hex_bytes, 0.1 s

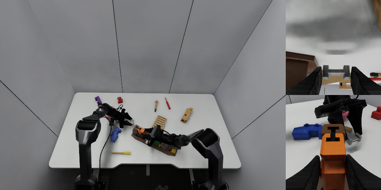R 29 886 415, -86 30 42, 44 0 90, 30. L -68 928 516, 71 70 -1, 1 0 100, 36. Camera 970, 2 77 63, 100 -2 0

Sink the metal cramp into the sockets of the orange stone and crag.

800800800800800800FFF7B07ED7877E0822822FFF
